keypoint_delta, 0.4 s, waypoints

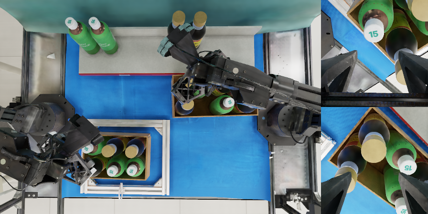R 80 575 109, -10 99 11, 74 0 68, 55. L -248 598 -101, -1 100 -1, 75 0 -67, 48. Camera 870, -2 100 6, 100 2 0

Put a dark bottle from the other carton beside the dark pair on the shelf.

R497571504500498506494499499 L502507500495500504501499498
